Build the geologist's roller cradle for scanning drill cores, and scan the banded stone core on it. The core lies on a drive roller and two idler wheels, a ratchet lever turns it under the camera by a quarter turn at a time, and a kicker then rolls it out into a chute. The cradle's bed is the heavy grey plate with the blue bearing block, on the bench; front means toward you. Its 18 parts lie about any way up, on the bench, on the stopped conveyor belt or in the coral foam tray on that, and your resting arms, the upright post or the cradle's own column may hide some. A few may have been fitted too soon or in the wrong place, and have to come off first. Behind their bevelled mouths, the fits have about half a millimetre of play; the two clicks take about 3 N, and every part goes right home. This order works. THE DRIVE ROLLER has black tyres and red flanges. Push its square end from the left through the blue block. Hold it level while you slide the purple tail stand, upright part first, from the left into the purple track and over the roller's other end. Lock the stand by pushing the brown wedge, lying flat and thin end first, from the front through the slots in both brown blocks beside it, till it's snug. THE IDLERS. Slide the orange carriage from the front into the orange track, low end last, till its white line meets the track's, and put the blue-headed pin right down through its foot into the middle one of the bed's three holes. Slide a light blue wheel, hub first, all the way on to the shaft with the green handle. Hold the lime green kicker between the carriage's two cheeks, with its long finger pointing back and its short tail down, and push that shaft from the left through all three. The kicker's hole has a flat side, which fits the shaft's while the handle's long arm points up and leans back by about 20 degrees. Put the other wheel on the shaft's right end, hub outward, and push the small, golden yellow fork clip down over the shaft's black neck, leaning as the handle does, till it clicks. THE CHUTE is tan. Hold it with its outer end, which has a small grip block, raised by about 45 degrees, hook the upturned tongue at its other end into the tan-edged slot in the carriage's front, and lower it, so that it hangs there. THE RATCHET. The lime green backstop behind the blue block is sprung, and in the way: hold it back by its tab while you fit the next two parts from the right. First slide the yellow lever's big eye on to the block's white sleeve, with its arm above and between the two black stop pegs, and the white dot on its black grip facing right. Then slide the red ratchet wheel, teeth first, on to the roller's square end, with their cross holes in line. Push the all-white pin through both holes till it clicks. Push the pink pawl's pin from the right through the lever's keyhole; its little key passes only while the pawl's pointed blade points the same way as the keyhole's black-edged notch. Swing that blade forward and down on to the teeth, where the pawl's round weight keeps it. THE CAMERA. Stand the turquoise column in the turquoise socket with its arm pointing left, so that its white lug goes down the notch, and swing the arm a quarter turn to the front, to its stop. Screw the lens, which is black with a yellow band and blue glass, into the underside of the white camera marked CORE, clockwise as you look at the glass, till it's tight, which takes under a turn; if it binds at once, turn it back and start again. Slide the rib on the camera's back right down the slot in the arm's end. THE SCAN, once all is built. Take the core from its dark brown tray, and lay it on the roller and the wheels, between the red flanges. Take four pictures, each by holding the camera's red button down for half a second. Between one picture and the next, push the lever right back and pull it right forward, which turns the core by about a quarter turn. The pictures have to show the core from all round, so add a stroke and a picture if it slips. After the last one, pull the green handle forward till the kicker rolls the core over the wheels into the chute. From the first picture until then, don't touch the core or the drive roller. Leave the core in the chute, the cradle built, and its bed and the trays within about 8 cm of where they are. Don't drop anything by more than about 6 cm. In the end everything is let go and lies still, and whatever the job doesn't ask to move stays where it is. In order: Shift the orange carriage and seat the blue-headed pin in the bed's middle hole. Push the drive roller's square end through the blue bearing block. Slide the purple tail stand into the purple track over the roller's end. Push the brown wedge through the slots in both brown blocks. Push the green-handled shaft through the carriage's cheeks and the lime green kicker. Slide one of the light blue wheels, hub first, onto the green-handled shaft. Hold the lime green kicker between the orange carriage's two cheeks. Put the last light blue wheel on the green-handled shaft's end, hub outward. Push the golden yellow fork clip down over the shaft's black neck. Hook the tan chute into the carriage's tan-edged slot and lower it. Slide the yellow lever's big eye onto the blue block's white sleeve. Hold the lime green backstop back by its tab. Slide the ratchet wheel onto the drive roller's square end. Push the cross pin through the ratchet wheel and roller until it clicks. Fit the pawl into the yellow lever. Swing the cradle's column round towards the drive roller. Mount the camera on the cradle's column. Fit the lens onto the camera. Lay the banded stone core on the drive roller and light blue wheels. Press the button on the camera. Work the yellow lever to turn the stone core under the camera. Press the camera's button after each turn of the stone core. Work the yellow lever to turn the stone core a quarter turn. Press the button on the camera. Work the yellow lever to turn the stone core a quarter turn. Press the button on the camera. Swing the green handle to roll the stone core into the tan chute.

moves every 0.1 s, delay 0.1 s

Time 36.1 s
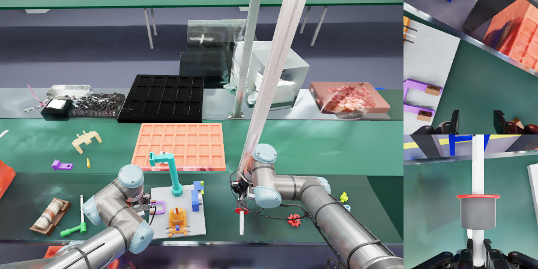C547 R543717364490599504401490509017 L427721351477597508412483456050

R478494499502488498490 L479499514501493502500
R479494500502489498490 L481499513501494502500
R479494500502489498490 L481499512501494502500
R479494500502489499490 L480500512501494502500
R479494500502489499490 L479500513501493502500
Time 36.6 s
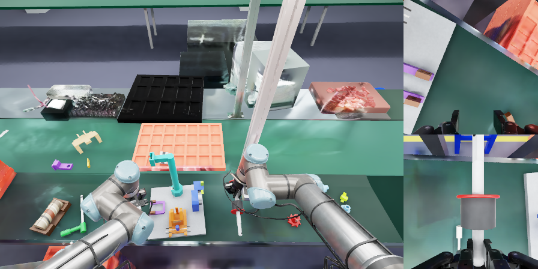C547 R536715363491600504400491496017 L420721355474596507416481449050

R478494500503489498490 L479500513501493502500
R478494500503488498490 L479499514501493502500
R480494500503489498490 L481499512501493501500
R480494500503489498490 L481499512501494501500
R480494500503489498490 L480499513501493501500
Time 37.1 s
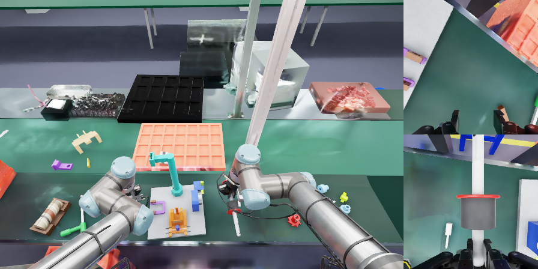C547 R531714362492600505401493486017 L415721358472596506420480444050

R479494500503489498490 L480499513501493502500
R478493500503489498490 L479499514501493502500
R478493500504489498490 L479499514501493502500
R480494501503490498490 L480499512501494502500
R480494501504490498490 L480499512501494502500
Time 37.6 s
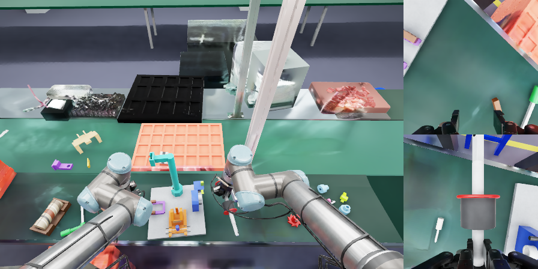C547 R525713361493599507403495474017 L408721361470595505424479438050

R480494501504489498490 L480499512501494502500
R479494501504489498490 L480499513501494502500
R479494501504489498490 L479499514502493502500
R478494500504489497490 L479500514502493502500
R480494500504490498490 L480500513502494502500
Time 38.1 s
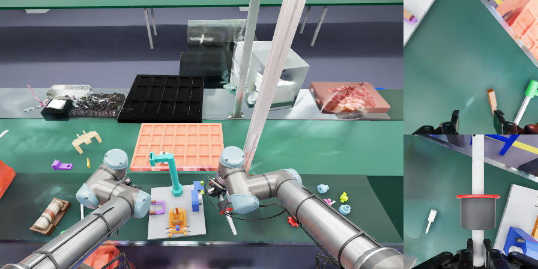C547 R518711361494599510407498463017 L402720365467594504429478433050

R480494500504490497490 L480500512501493502500
R480494501504490497490 L480499512501493502500
R480494501504489497490 L480499513501493502500
R479494501504489497490 L479499513502493502500
R479494501504489497490 L479499514502493502500
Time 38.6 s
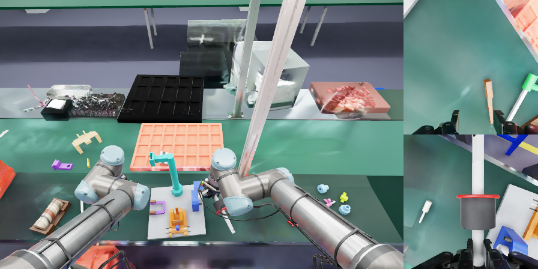C547 R512710361496599513412502453017 L396720368465594502435477428050

R480494501504490498490 L480499512502494502500
R480494501504490497490 L480499513502494502500
R480495501504490497490 L480499513502494502500
R479495501504489497490 L479499513502493502500
R478495501504489497490 L479500513502493502500
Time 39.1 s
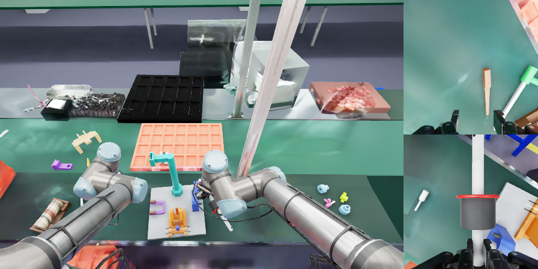C547 R507709360497599516417506444017 L390720372463593502440477423050

R478495501504489497490 L479500513502493502500
R480495501503490497490 L480500512501494502500
R480495501503490497490 L480499512501494502500
R479495501503489497490 L480499513502494502500
R478495501503489497490 L479499513502493502500
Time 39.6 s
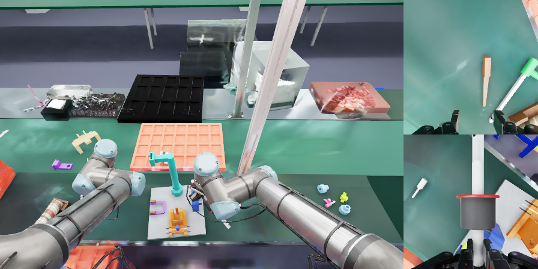C547 R501708360498598518423510437017 L384720375461592500445477419050

R477496501503489497490 L479499514502493503500
R477496501503489497490 L478499514502493503500
R479496501503490497490 L480499512502494502500
R479496501503489497490 L480500512502494502500
R479496501503489497490 L480500512502494502500
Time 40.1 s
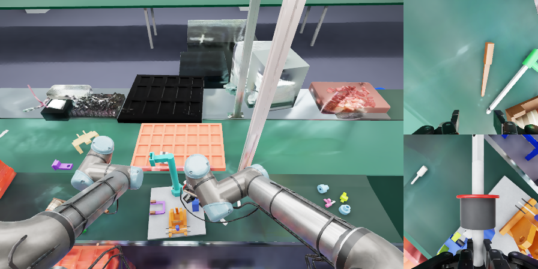C547 R495708360499598521431514429017 L378720378458591499452477416050

R478496501503489497490 L480500513502494502500
R478497501502489497490 L479500513502493503500
R477497501502489497490 L479499514502493503500
R479497501502490497490 L480499512502494503500
R479497501502489497490 L480499513502494503500
